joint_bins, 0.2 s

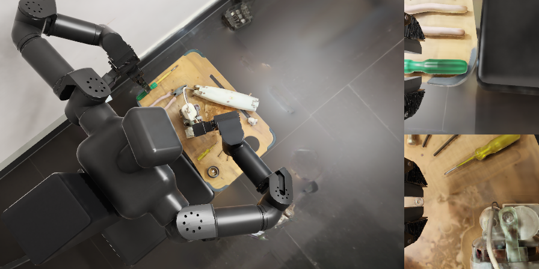R joints -71 -34 106 -114 25 22 71, 323 -53 52, 0 0 -100, 43 90 0, 12. L joints -45 96 -86 -124 -62 -36 -23, 180 316 54, 1 -30 -95, -5 95 -30, 30. Camera 126 -145 1460, 8 9 -99, 77 -64 0

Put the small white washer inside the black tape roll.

128 122 132 119 132 127 128 0 124 131 133 109 146 130 105 57
